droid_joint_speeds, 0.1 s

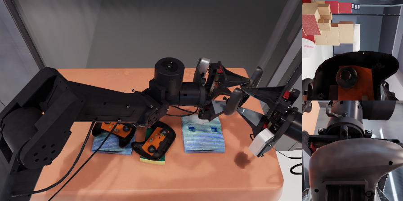R joints -15 83 15 75 -69 -85, 307 -222 210, 61 79 0, 1 -1 100, 65. L joints -47 128 83 44 40 -88, 329 -211 207, 4 -100 -4, 3 -4 100, 81. Camera -38 -1 649, 62 0 -79, 0 -100 0

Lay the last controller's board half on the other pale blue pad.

[0.00, 0.00, 0.00, 0.00, 0.00, 0.00, 0.71, 0.00, 0.00, 0.00, 0.00, 0.00, 0.00, 0.01]
